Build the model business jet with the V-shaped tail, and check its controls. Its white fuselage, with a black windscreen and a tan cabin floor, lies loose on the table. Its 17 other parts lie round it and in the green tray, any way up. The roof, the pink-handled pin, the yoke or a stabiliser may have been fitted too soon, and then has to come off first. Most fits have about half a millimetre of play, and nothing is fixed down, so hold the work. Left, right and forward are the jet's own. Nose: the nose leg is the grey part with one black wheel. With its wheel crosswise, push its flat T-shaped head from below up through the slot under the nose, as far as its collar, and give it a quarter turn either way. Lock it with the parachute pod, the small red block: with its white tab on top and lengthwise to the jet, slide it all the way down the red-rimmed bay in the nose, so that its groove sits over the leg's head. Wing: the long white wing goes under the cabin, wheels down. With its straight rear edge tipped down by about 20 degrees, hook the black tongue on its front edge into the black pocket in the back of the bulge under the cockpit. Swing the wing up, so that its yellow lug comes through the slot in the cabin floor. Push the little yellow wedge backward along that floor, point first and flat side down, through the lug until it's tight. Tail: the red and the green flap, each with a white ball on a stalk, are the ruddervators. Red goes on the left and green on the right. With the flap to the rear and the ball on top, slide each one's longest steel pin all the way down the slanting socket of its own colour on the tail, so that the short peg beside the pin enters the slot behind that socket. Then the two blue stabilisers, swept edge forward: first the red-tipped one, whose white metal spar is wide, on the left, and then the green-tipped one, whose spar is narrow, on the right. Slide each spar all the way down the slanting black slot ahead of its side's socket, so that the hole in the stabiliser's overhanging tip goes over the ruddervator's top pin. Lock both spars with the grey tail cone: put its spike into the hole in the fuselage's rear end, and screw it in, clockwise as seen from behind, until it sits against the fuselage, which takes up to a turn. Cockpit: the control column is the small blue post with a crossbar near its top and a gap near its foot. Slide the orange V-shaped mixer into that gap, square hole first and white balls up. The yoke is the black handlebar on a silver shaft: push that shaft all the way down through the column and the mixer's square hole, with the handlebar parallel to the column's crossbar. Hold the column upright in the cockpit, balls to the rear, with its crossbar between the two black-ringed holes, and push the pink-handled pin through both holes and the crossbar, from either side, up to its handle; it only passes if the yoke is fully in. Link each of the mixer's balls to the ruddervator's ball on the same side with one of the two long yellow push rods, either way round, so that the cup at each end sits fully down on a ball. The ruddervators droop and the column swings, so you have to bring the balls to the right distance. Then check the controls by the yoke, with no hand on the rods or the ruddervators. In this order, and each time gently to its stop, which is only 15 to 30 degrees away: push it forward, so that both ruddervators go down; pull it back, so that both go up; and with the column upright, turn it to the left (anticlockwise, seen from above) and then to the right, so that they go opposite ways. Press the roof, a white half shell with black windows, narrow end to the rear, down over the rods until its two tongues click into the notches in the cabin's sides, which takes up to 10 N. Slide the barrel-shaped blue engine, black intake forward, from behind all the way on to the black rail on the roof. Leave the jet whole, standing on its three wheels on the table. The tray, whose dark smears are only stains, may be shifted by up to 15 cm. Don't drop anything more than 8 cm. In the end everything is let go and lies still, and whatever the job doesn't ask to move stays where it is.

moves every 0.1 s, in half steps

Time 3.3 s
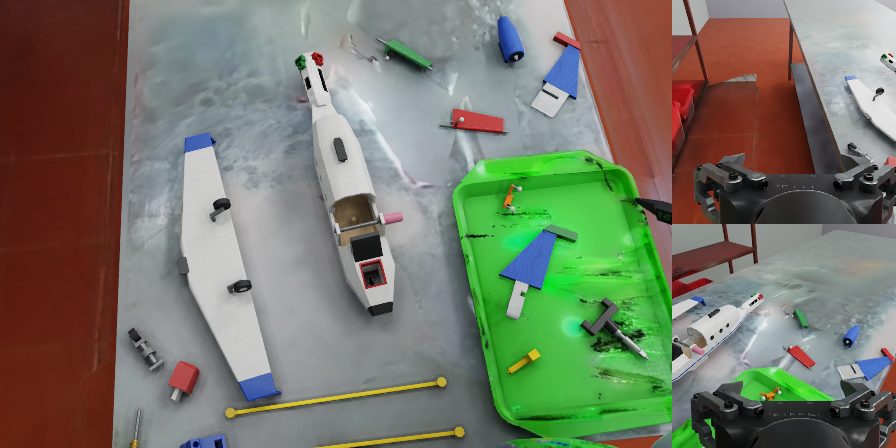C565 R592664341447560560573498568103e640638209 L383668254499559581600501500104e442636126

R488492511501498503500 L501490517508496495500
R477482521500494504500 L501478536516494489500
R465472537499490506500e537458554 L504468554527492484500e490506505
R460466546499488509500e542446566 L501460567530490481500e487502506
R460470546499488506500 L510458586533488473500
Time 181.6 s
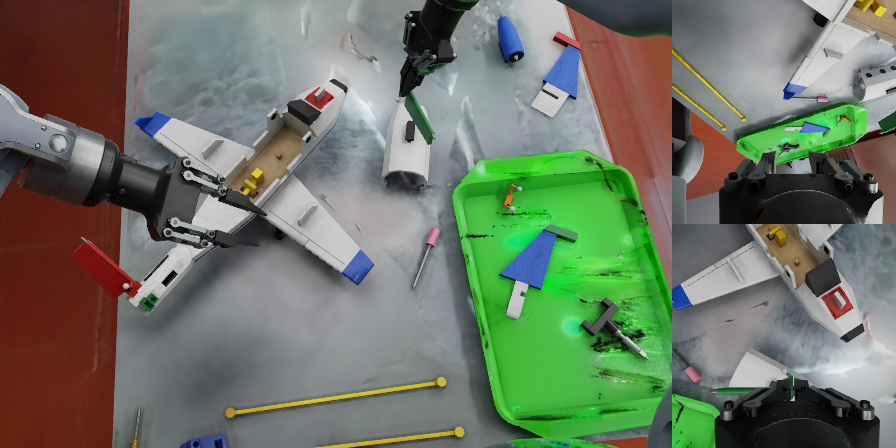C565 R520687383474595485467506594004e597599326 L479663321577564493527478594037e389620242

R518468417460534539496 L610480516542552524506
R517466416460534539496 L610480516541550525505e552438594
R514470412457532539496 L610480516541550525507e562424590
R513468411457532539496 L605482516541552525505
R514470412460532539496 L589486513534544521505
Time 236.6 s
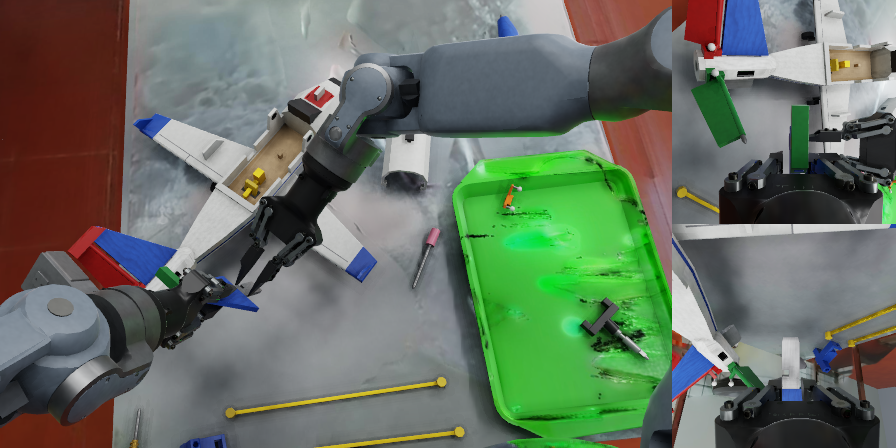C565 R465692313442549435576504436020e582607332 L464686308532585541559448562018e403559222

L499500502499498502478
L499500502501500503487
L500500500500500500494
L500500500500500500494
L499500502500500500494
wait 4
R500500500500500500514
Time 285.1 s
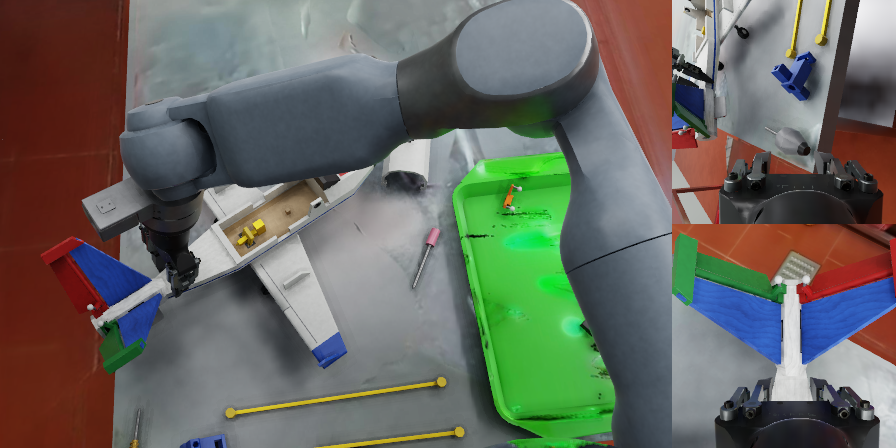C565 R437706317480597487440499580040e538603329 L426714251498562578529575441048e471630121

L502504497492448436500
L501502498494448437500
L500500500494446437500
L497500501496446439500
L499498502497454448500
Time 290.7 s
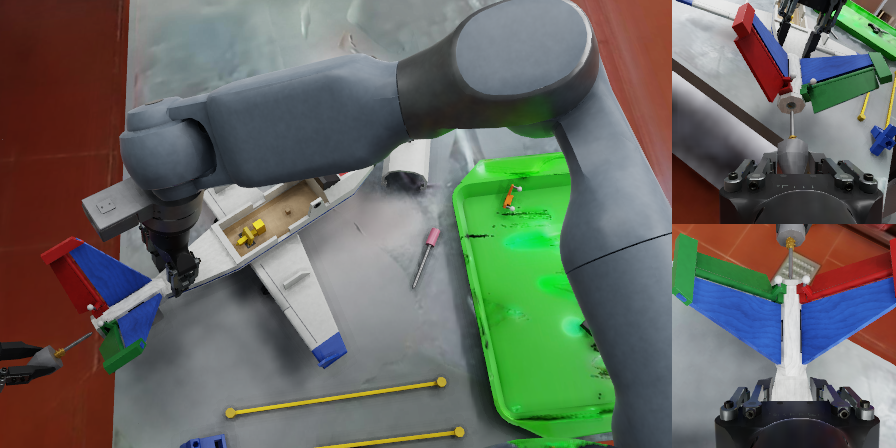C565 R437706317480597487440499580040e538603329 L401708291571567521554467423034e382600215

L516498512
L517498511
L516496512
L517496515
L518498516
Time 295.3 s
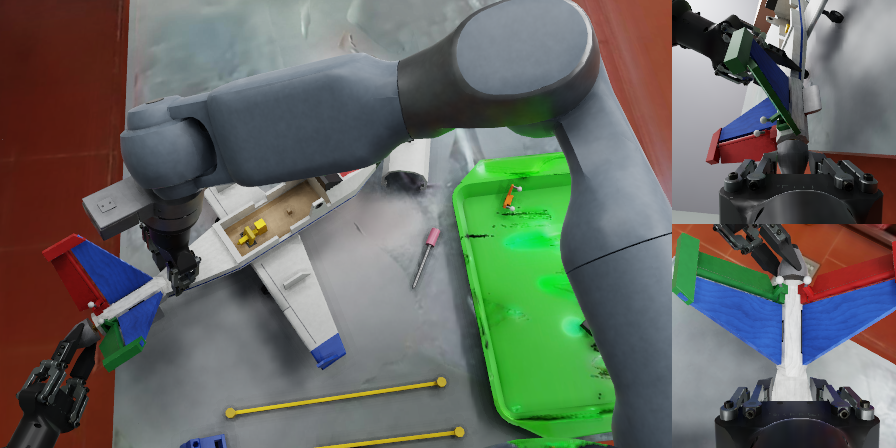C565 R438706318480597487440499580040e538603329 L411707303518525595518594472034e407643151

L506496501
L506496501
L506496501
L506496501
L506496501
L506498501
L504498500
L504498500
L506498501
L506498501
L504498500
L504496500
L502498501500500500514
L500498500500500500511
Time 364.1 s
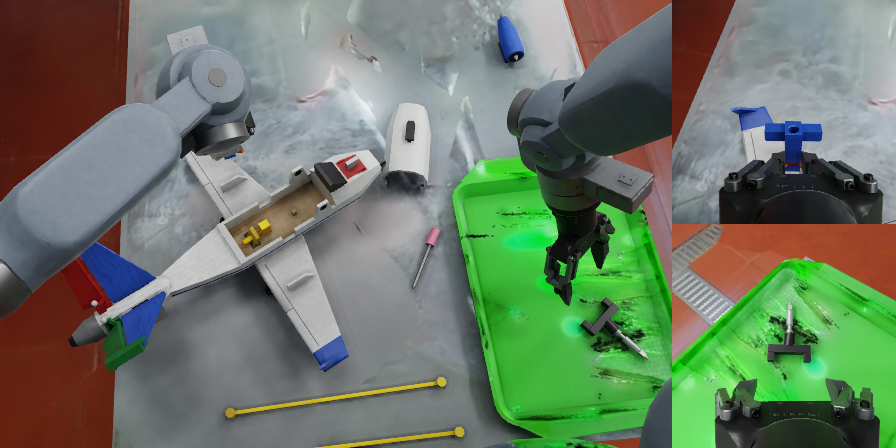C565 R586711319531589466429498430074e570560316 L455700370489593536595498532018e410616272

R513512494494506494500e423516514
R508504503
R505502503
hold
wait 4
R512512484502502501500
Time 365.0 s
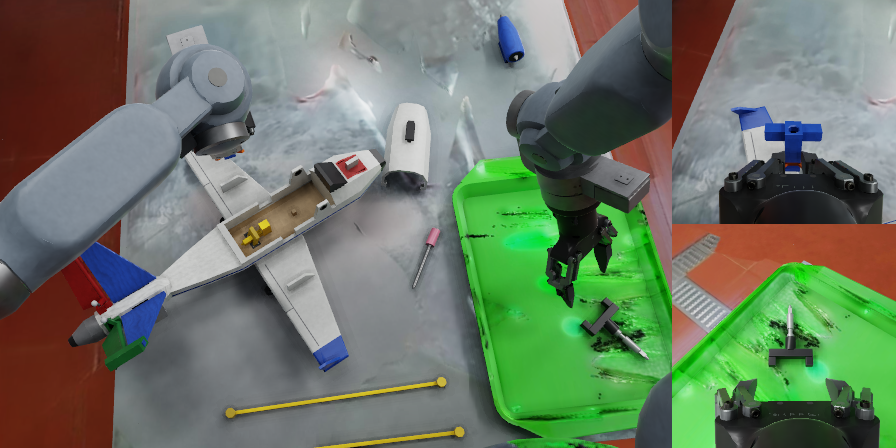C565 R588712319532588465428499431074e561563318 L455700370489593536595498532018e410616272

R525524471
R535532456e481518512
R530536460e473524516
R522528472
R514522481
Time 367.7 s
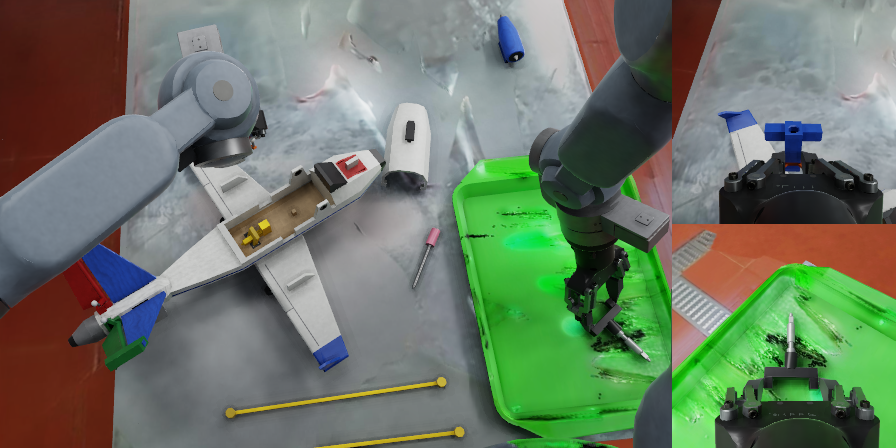C565 R594720311532588466427499431060e559568321 L462691367494590543598497521018e406612268

L524464491507512500490
L529464492507512500490
L526464492506512501490
L526464492506512501490
L524462491507512500490
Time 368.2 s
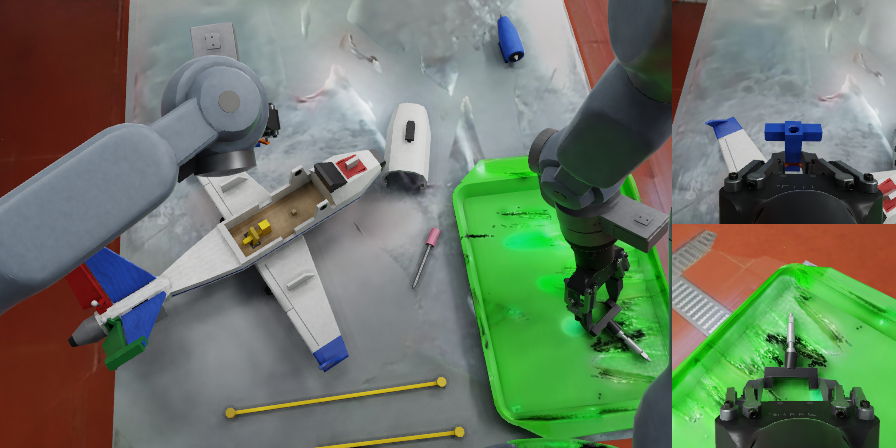C565 R594720311531588465427499431060e558568321 L468684365498588548599497511018e405609267

L534464483507518500490
L545466476510522499490e489468484
L556468471510526499490e490464482
L555470468509530501490
L557472465510530499490
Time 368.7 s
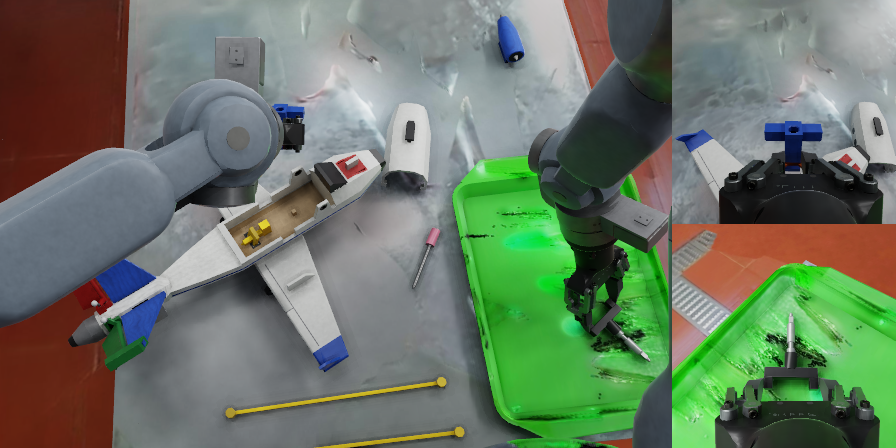C565 R594720311531588465427499431059e558568321 L480676359509584554599496489018e402603263

L557472465510530499490
L560472464510530499490e495462485
L562472465510530499490e498452485
L560490457510532499490
L564508450506536499490
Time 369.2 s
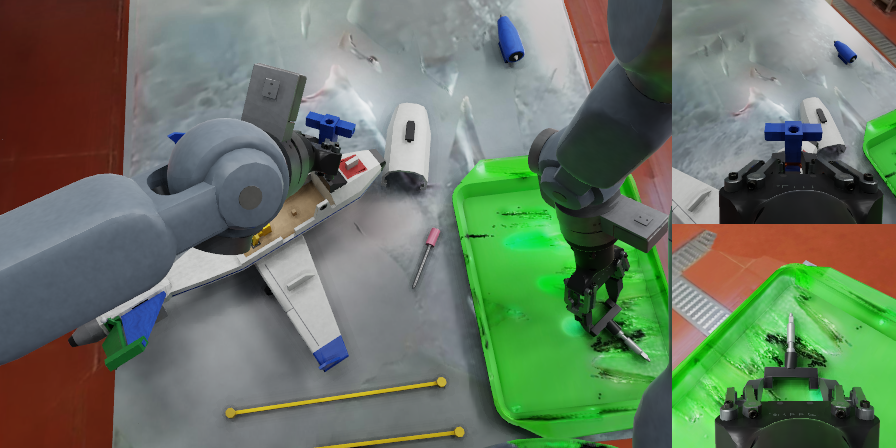C565 R594720311531588465427499431059e558568321 L495671350526578556592497461018e400598259

L560530445501534498490e500482493
L554534451503530499490e505472496
R500486500 L547536454504530500490
R500472500 L550536453503530499490
R491450504500500507490 L548540452499528497490e509486508
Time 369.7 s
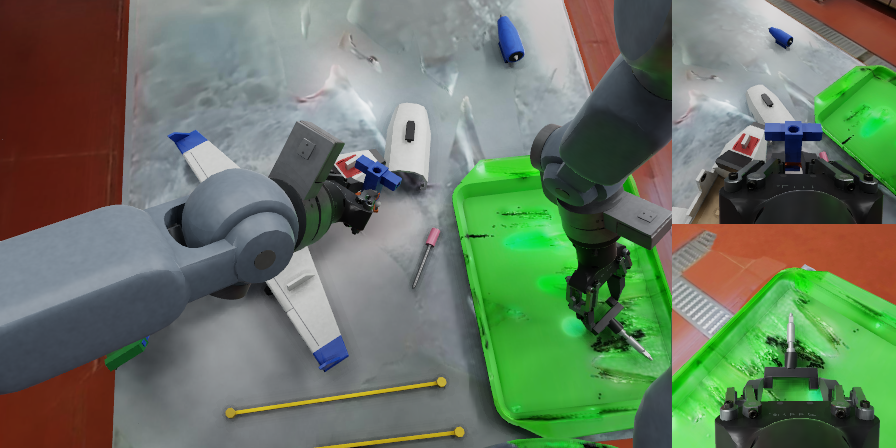C565 R594717311530589465427498431059e559564318 L508680338542577549578497437018e400597259

R481436505500500514490 L548540452501530498490e516476512
R465434511504500528490 L538534462503524499490
R452438513506498539490 L530534467500518500490
R448444515506500544490e565440437 L524534473498516499490e515490514
R447446514506500544490e559454443 L522532476498514499490e517486515
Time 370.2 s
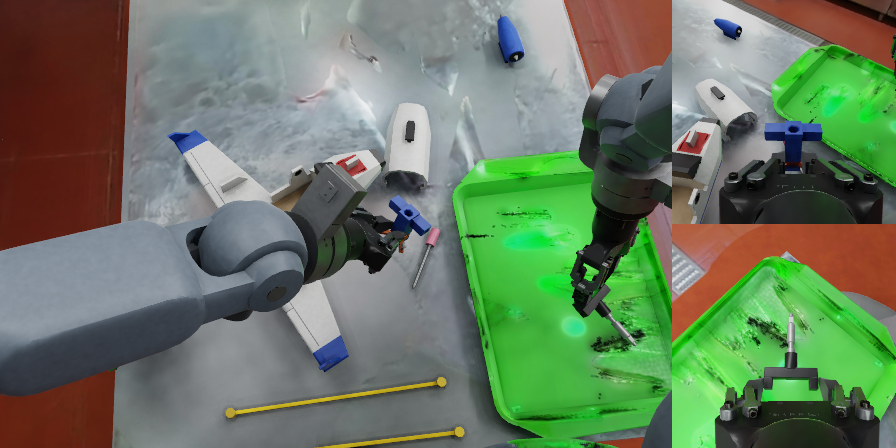C565 R583702314503595468432478430059e574549304 L517689329552576540564496424018e403595262

R436432519509494557490 L512530484500510500490
R418418522515490575490 L515530483500510500490
R412410528515488582490 L515534479497512501490
R413408531515488582490 L518532478498512499490e514500516
R421422533522484582490 L516532482500510500490e514500516
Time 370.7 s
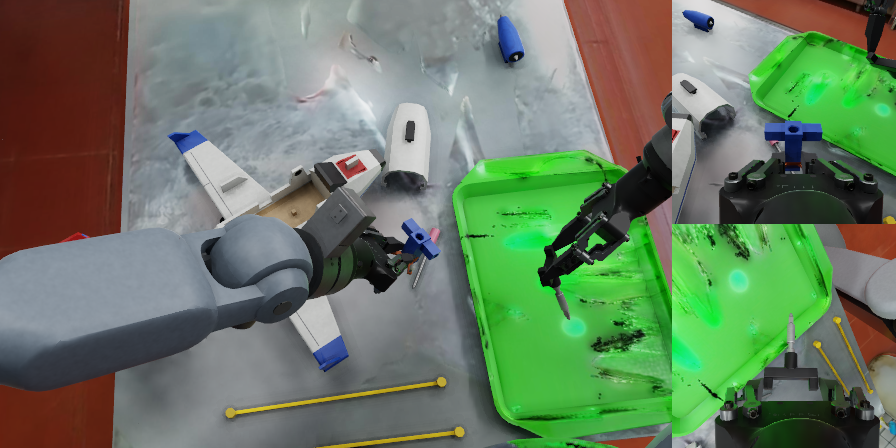C565 R562682318444579474467451419059e604548288 L521696324555576534556496417018e406596265

R425434526525480581490 L514532481500512500490
R436456517529474579490e612594501 L519530481500512500490
R448472515535472573490e603616512 L516534482498510499490
R459486510533472565490 L518532478498512499490
R460490511530472561490 L514532481498510499490
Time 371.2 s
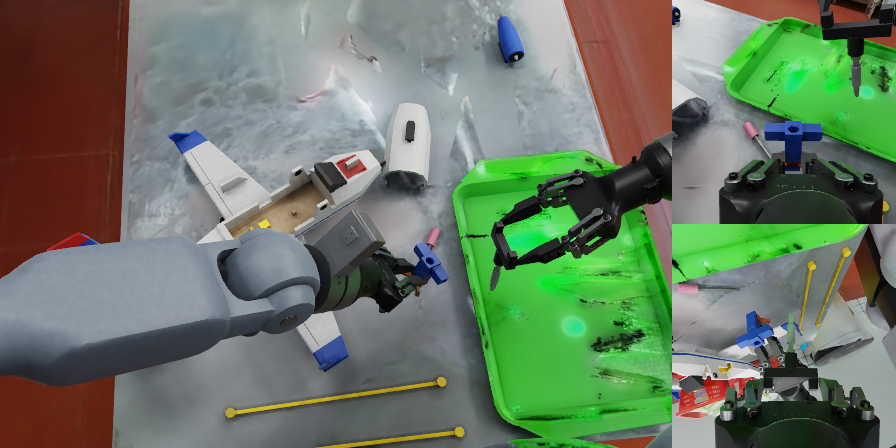C565 R546673321412536470520470407059e631575286 L525704319559576528547495412018e409599269

R472502511527478547490 L517530480500512500490
R483514508525484536490e567660476 L517532480500512500490
R485526505521488527490e562676454 L516530482498510499490
R481530505516494524490 L513528482498510499490
R488526504509498512490 L513524487500508500490
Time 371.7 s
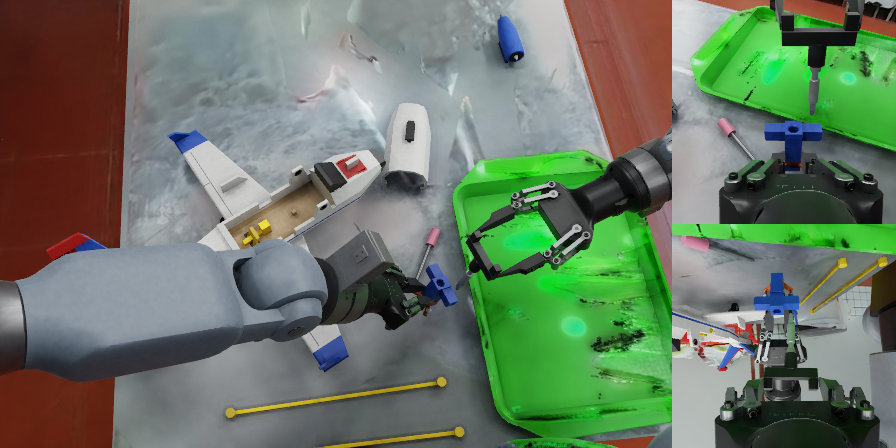C565 R541680319409517461538494408059e646618278 L529712314562576521538495408018e411603272

R485514509504502509490e501584475 L512522489500506500490
R494504510 L507512493
R498504503 L501506498e497512498
Le495510497
hold
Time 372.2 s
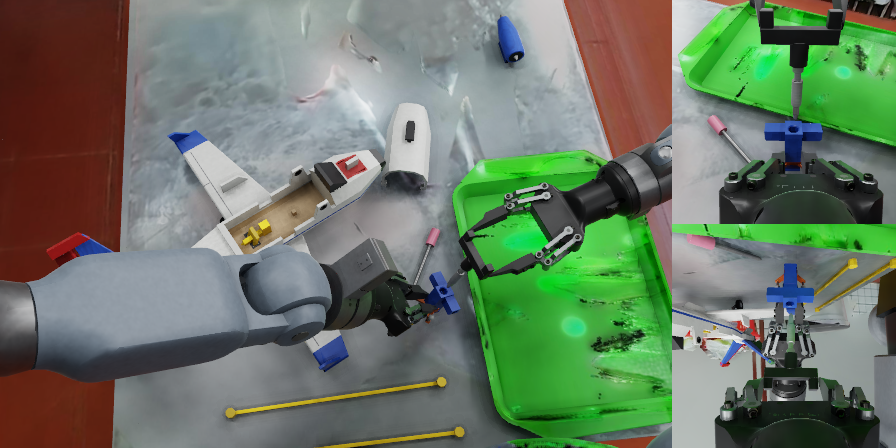C565 R540681321409516462538496408059e646627276 L530714313562576520536495407018e412605273

hold
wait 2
R500506500
R497510501
R497512501
R496512500
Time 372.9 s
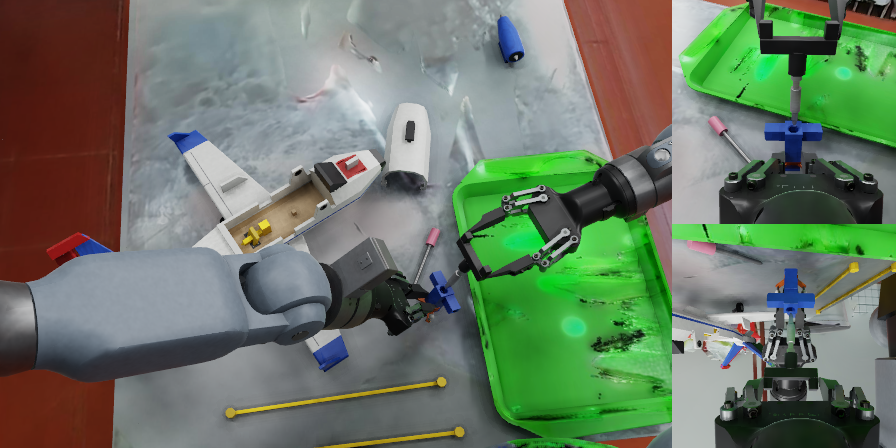C565 R540683321409516462538496408059e646629276 L530714313562576520536495407018e412606273

R497512498
R497512498
R496512500
R496512500e496500510
R497506501e498492511
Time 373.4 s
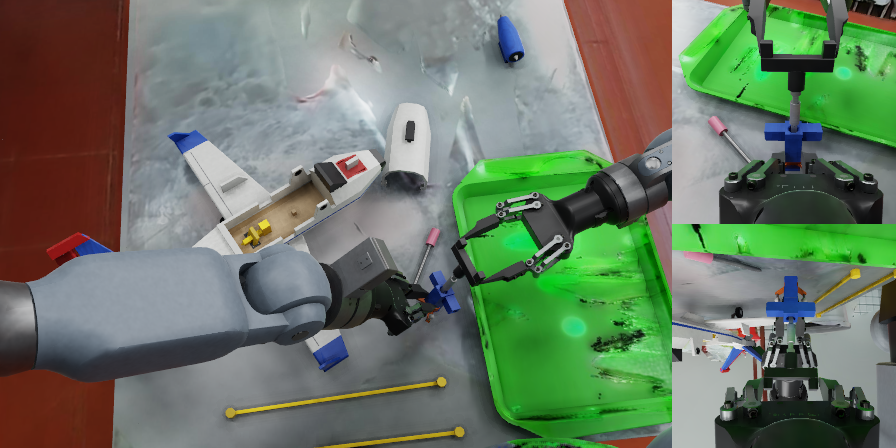C565 R539686320409516462538496408059e645632276 L530714313562576520536495407018e412606273

hold
hold
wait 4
R498506499
R495514497
R494520494
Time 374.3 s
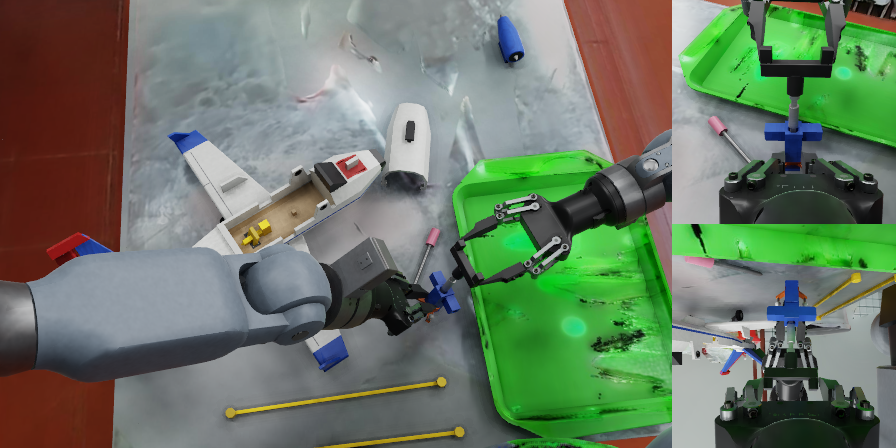C565 R538688320409517462538496408059e645633276 L530714313562576520536495407018e412606273

R494522494499498502490
R493522496
R493522496e494510506
R493520496e496502507
R493520496
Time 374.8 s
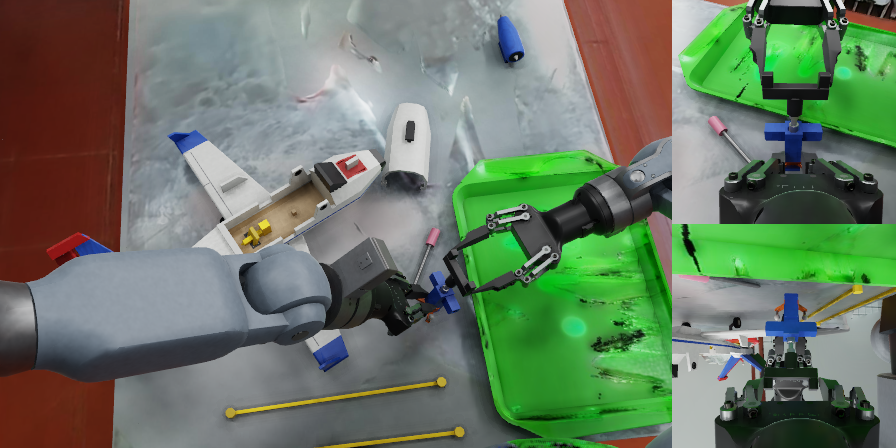C565 R537693319409516461539496408059e644637276 L530714313562576520536495407018e412606273

R493520496
R493522496
R493520496
R495518497
R497510498
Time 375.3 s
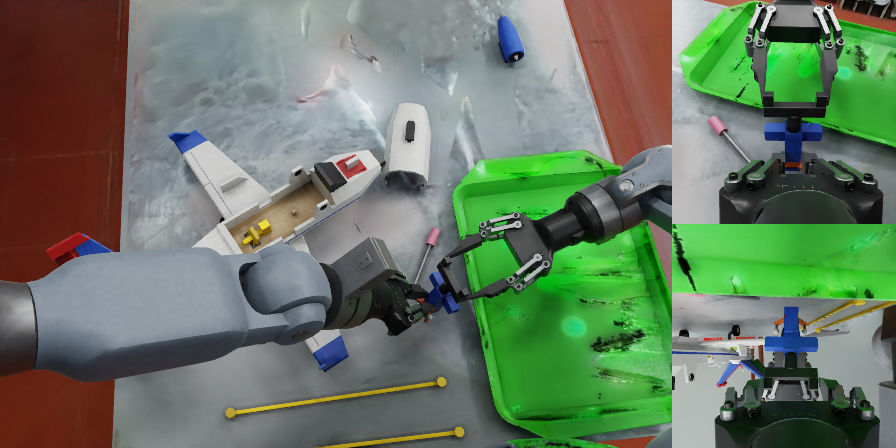C565 R535697318409516461539496408059e643641276 L530714313562576520536495407018e412606273

R499504497e500496504
R499504497e500494504
R499504497
R499504497
R499504497
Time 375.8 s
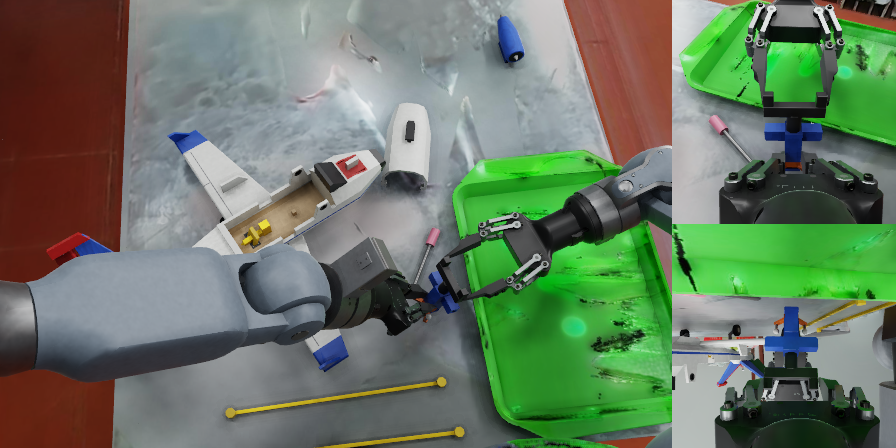C565 R535697318409516461539496408059e643640277 L530714313562576520537495407018e412606273

R501504498
R501502498
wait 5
R501502498500500500514
R501502498500500500513
R501502498498500499512
L495504497
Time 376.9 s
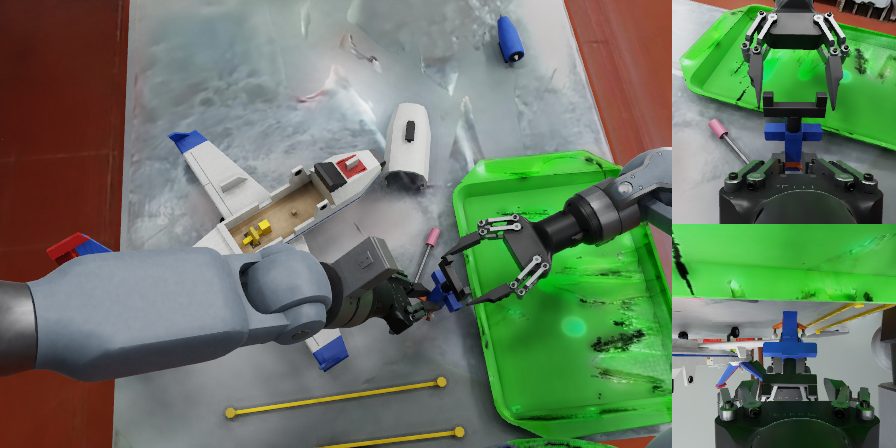C565 R535698318409516461539496408071e643640277 L531713313562575520536495407018e412606273

L495504497
L496504500
L496504500
R518494509 L477480514501498498490
R536490518 L459458531505496496490
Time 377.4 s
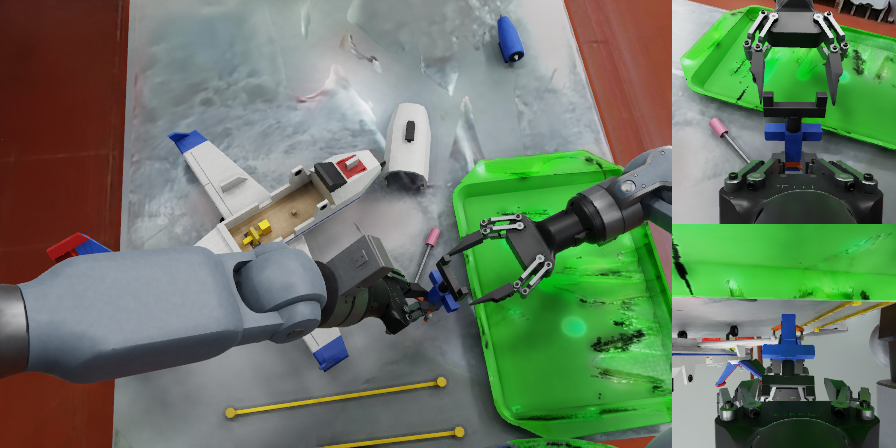C565 R537697318409515461539495408071e643638277 L528711314563575521537495407018e410604270

R539498531491516488500 L437430553510490492490
R531504538480530476500 L430414556511490490490
R515510526471536468493 L423406563511490490490
R497512520466540467493 L425406564512490489490
R490514508464540466491 L421406566512488489490e455484428
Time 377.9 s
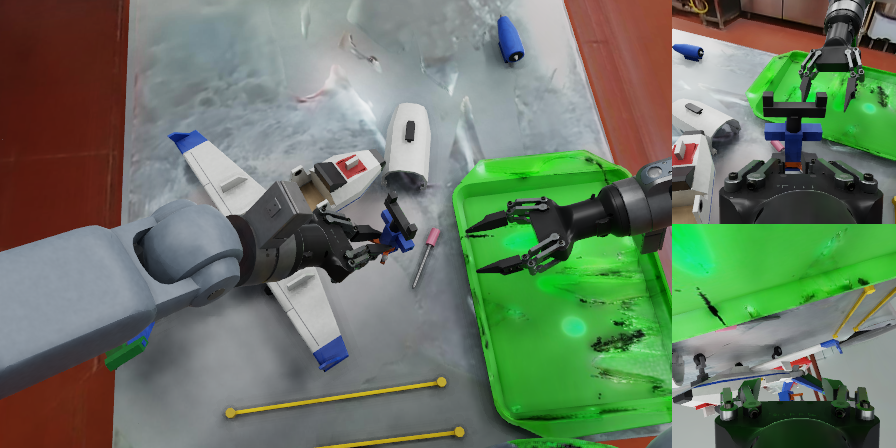C565 R543699329406531486504469405066e645613280 L511689328568566532544498410018e398596255

R491516506463540465494 L419408565511488490490
R491514506463540465492 L414432571512488489490
R490514508466540465494 L405456578513486487490
R488512509467540466492 L404526575510484487490
R485508512466540467495 L411580567510486487490
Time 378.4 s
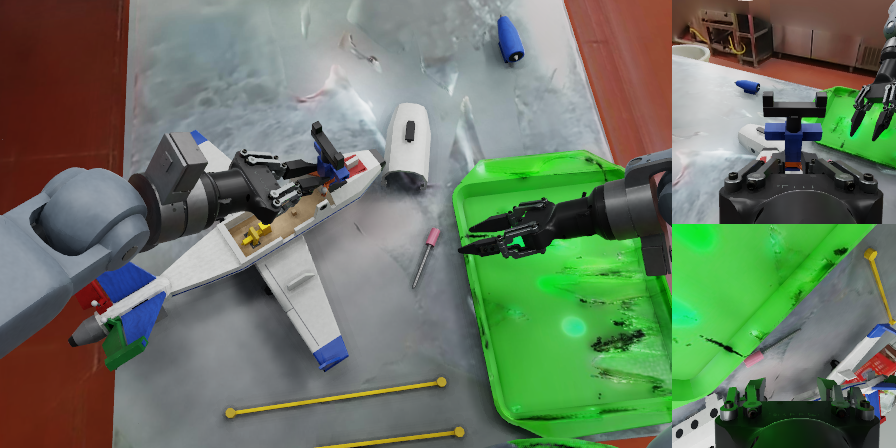C565 R542703334420560508454448428055e639588286 L491679346572552546553503415018e391599244

R484508514466540467493 L439614538504492493490
R484506518466540467495 L461610521501494498490
R485506517466540467492 L488578509
R486508515468540468494 L491558504
R486508515468540468492 L495526504
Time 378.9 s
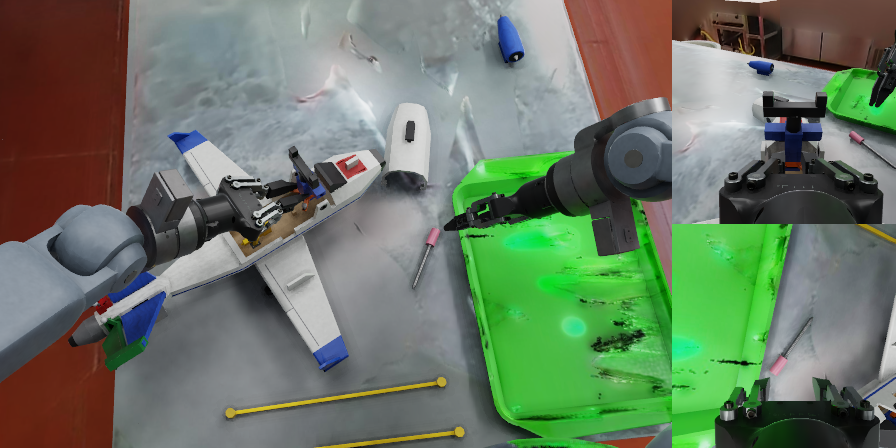C565 R541705340447584512417452472045e633585291 L485698350572550549555503417018e391610248

R488512516466540467495 L494514501
R491514523467540466492e380426595 L496504502
R495518527468540464494e364430590 L497504501
R497516531469540462492 L497504501
R498516534468542464495 L497504501
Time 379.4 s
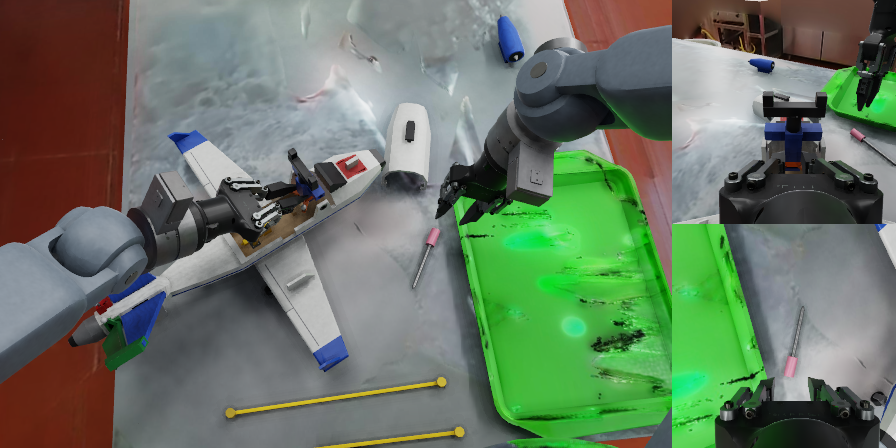C565 R538708343478597497404479520035e606572311 L485699350571550549555503417018e391611248

R497512531474536470494
R498510529480528476500
R499506521487518483500
R499504516495510490500
R500504507498506496500
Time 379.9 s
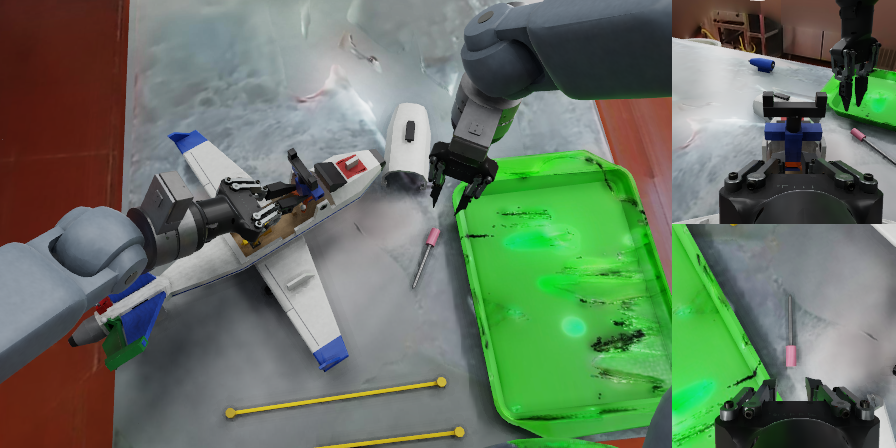C565 R537709348492599486408498539030e588571319 L485699350571550549555503417018e391611248

hold
hold
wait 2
R492518486500498500500
R486534473
R487548461498494499500
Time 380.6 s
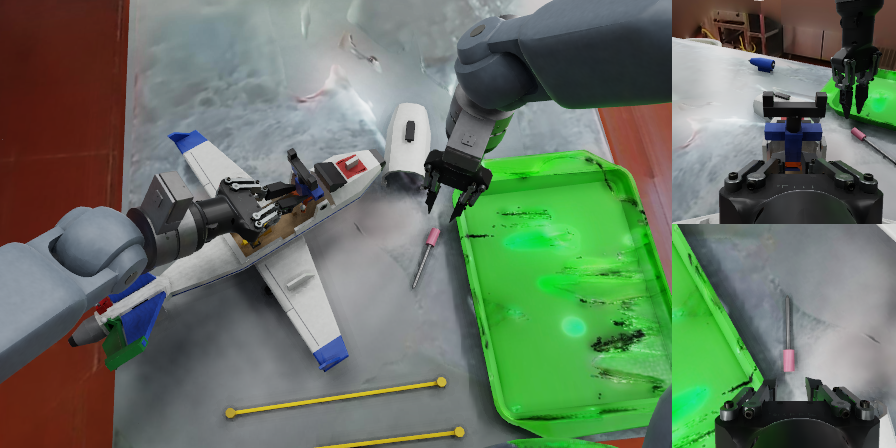C565 R536714346492599486408498539030e587573321 L484700350571550549556503417018e391611248

R487552464498494499500
R492542474
R496530483
R497516493
R498506496
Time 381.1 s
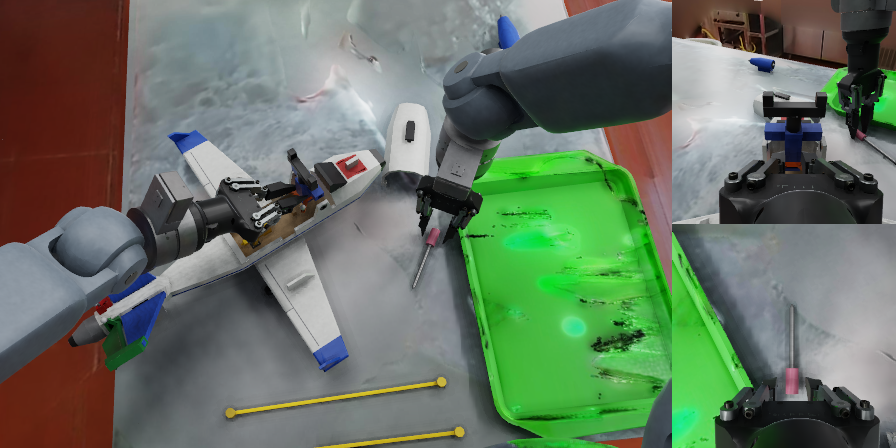C565 R534722341493599485407499537030e584577324 L484700350571550549556503417018e391611248

R499500502500500500470
R499500502500500500470
R499500502500500500480
R498500499500500500488
R498500499500500500488
R499500497500500500488
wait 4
R501476498
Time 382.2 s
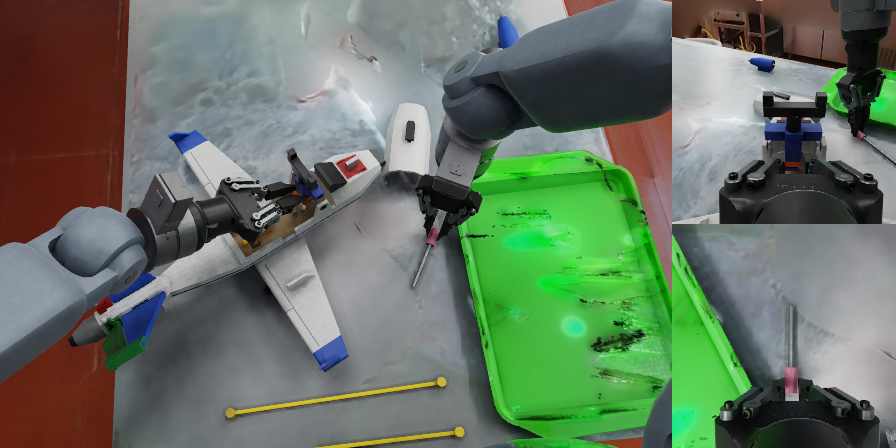C565 R534721342493599485407499538013e584577324 L484700350571550549556503417018e391611248

R500452500
R486444492484524499490
R476452478468548499490
R473468486465556499490
R474480489465558499490
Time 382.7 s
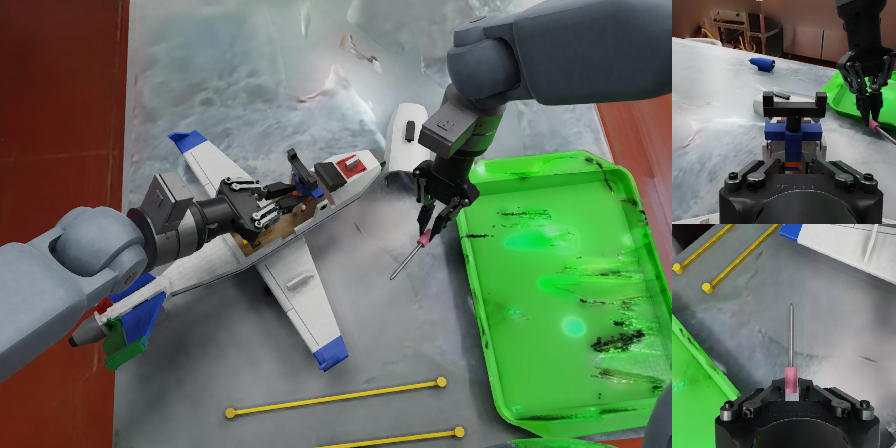C565 R529710336486593466425512565013e586576323 L484700350571550549556503417018e391611248

R476486485463558498490
R475484484463560498490
R475484484464560497490
R474486481463558498490
R472486480463558498490
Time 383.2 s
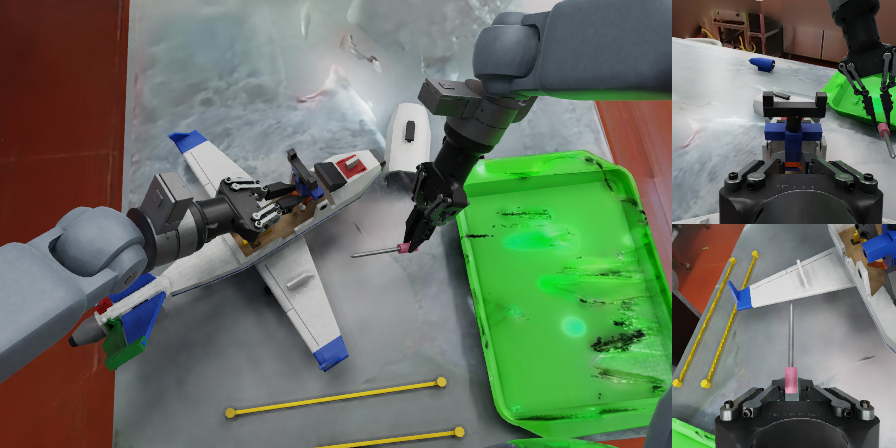C565 R521705331464579450468540586013e593583324 L484700350571550549556503417018e391611248

R475486480463558498490
R474484477462558497490
R475484473461558499490
R475486473462558500490
R474486470461558499490e552512476
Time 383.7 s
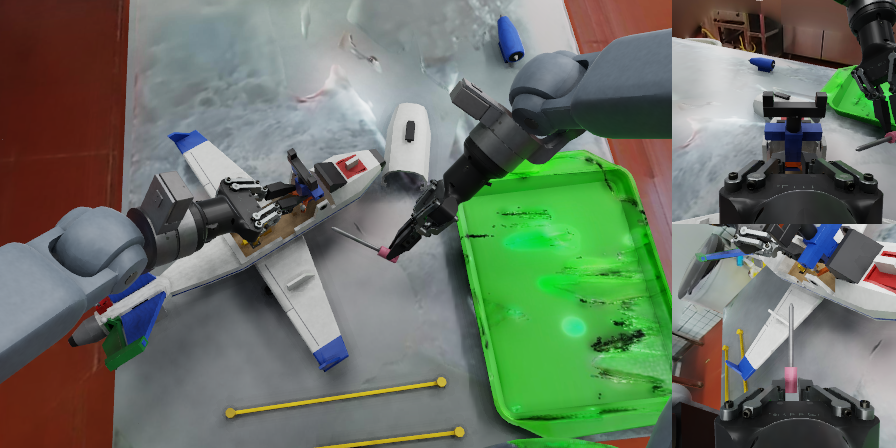C565 R513701327437562453514568572013e605589320 L484700350571550549556503417018e391611248

R473484467461556499490e549508474
R474482470462556497490
R475482473463552498490
R473482476467548501490
R473488498478530501490
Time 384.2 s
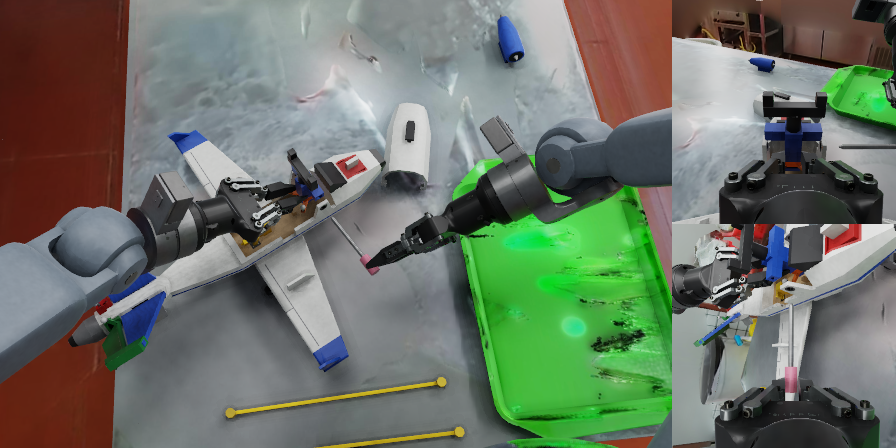C565 R506697322419550470540585534013e616591314 L484700350571550549556503417018e391611248

R474492512490514501490
R484498518e478490512
R496502510e486492508
R501502506
R500500507
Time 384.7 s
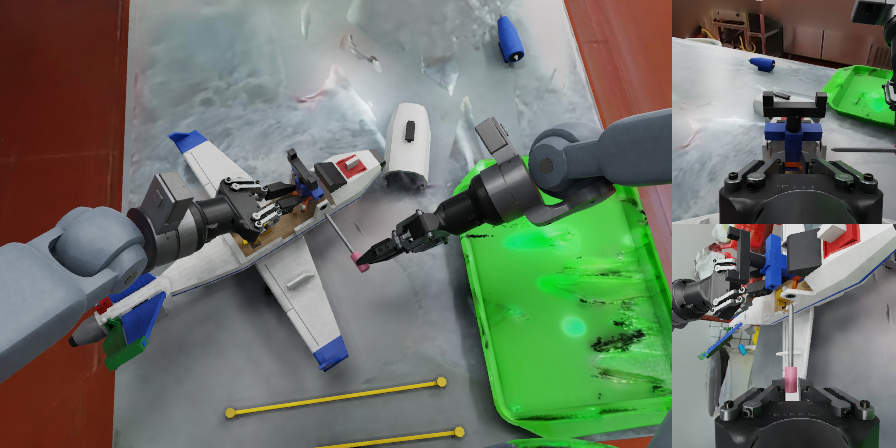C565 R503697324418549472542586529013e614590315 L484700350571550549556503417018e391611249

R501500506
R501500506
R501500506
R500500504
R499498506
R500498504
R500500504
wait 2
L502502497495500497490
L505502496490500494490
L505504496488500493490
L505502496490500494490
L503506499493500496490
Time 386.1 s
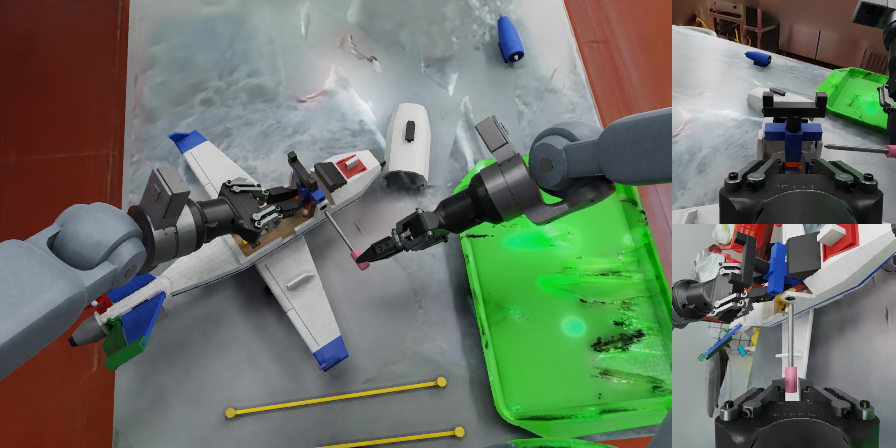C565 R503697324418549472542586530013e614590315 L485701349573551545555493417018e392612249

L501508503
L499506506503500502490
L496502507507500504490
L500502504510500506490
L498504503512500507490
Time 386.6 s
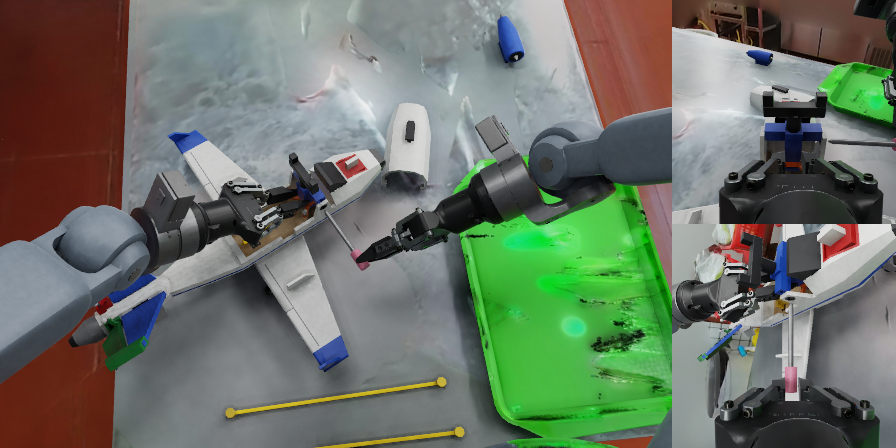C565 R503697324418549472542586530013e614590315 L485703350572551547555499417018e392612250

L499506502508500505490
L500506500
L501510498
L501512498
L500508500
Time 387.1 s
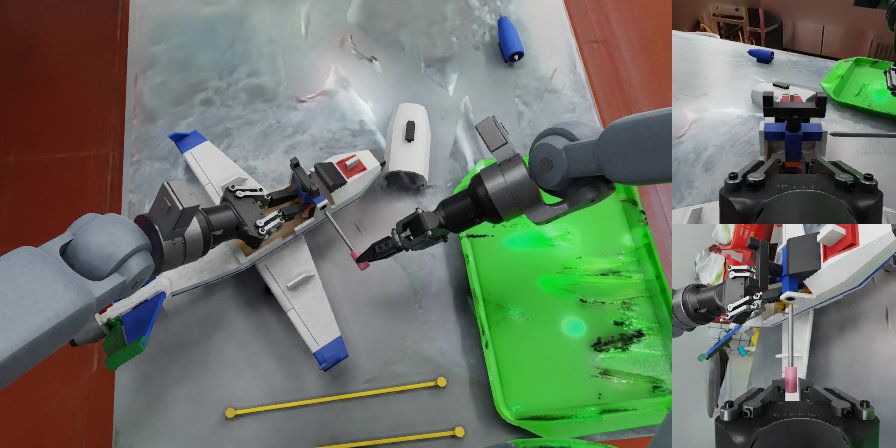C565 R503697324418549472542586530013e614590315 L485705350571551549556502417018e392613250

hold
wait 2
R504498500
R506496501500498500490
R506496501
R503500502
